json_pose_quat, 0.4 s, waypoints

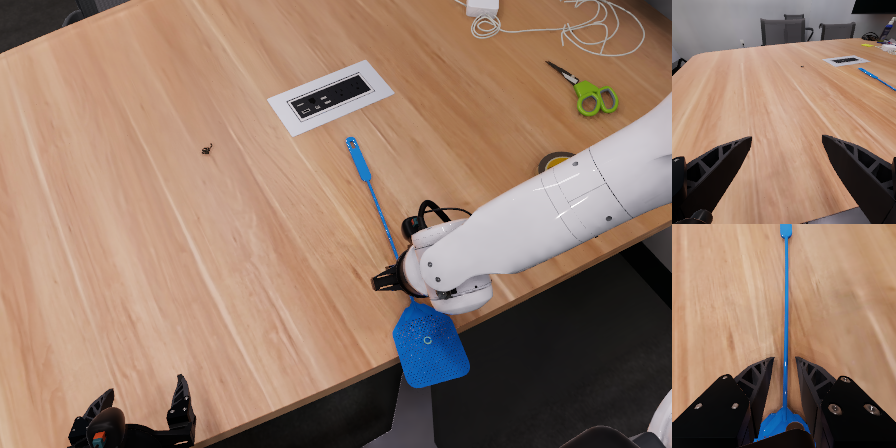R 382 -227 14, 41 -9 -91, -21 -98 0, 26. L 367 200 96, 80 -25 -54, -29 -96 1, 86. Camera 99 51 809, 46 -24 -86, -46 -89 0
{"right": {"position": [0.382, -0.227, 0.014], "rotation": [0.021, 0.971, -0.106, 0.215], "gripper": 0.026}, "left": {"position": [0.367, 0.200, 0.096], "rotation": [0.075, 0.869, -0.125, 0.472], "gripper": 0.086}}

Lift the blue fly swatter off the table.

{"right": {"position": [0.383, -0.226, 0.014], "rotation": [0.020, 0.970, -0.106, 0.216], "gripper": 0.025}}
